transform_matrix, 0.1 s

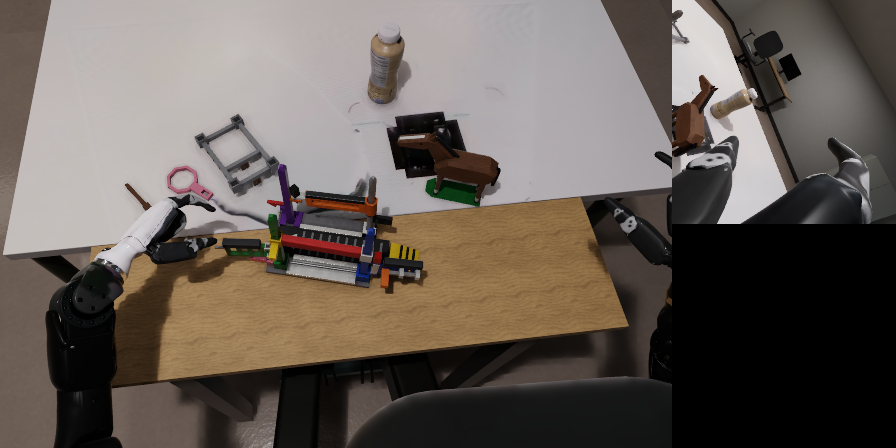R 426 -341 316, 85 53 -1, 25 -38 89, 72, tips -1 73 174, -2 157 178, -14 100 120, -32 100 120, -50 102 118. L 491 235 144, 11 -88 -47, 99 5 14, 44, tips -2 93 166, -6 150 175, 7 102 116, 26 106 115, 44 111 111. Camera 117 64 872, 44 -3 -90, -8 -100 0
right matrix: -0.465 0.245 0.850 0.426 0.761 -0.380 0.526 -0.341 0.452 0.892 -0.010 0.316; gripper: 0.072; thumb: -0.001 0.073 0.174; index: -0.002 0.157 0.178; middle: -0.014 0.100 0.120; ring: -0.032 0.100 0.120; little: -0.050 0.102 0.118
left matrix: 0.101 0.988 0.115 0.491 0.480 0.052 -0.875 0.235 -0.871 0.143 -0.470 0.144; gripper: 0.044; thumb: -0.002 0.093 0.166; index: -0.006 0.150 0.175; middle: 0.007 0.102 0.116; ring: 0.026 0.106 0.115; little: 0.044 0.111 0.111

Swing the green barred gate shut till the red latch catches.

right matrix: -0.466 0.245 0.850 0.426 0.760 -0.380 0.526 -0.340 0.452 0.892 -0.009 0.316; gripper: 0.076; thumb: -0.001 0.074 0.174; index: -0.002 0.157 0.179; ring: -0.032 0.100 0.119
left matrix: 0.092 0.977 0.191 0.481 0.455 0.130 -0.881 0.235 -0.886 0.169 -0.432 0.121; gripper: 0.050; index: -0.005 0.150 0.175
